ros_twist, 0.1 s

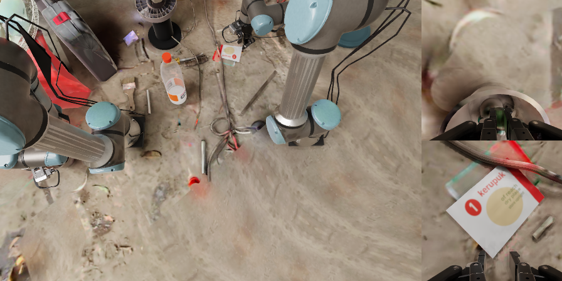R 468 -152 20, 0 0 -100, 84 54 0, 35. L -123 712 -11, 14 14 -98, -41 91 7, 13. Camera -304 29 991, 26 -1 -97, -1 -100 1

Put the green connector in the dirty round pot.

right_twist: {linear: {x: -0.025, y: 0.042, z: 0.001}, angular: {x: 0.01, y: -0.02, z: -0.02}}
right_gripper: {position: 0.035}
left_twist: {linear: {x: -0.007, y: -0.003, z: 0.032}, angular: {x: 0.00, y: 0.00, z: 0.00}}
left_gripper: {position: 0.025}
